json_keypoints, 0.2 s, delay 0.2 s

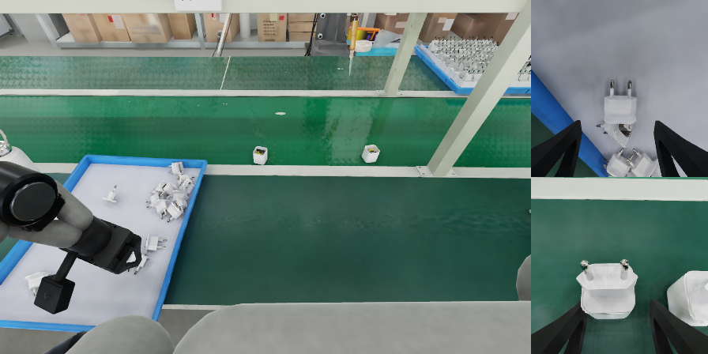R 419 -621 25, 78 -3 -62, -2 -100 1, 50. L 304 333 74, 17 -8 -98, 36 93 -1, 58. Base. Camera 64 59 539, 69 0 -72, -1 -100 -1
{"right": {"points": [324.7, -617.8, 99.2, 419.6, -585.9, 24.3, 418.0, -655.8, 25.1]}, "left": {"points": [282.7, 342.2, 191.6, 317.6, 369.8, 73.5, 289.7, 296.4, 74.2]}, "base": [0.0, 0.0, 0.000]}

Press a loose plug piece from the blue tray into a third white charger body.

{"right": {"points": [296.4, -591.4, 125.3, 384.9, -537.0, 55.5, 398.8, -606.6, 54.9]}, "left": {"points": [282.6, 342.1, 191.7, 317.4, 369.6, 73.4, 289.5, 296.1, 74.3]}, "base": [0.0, 0.0, -0.002]}
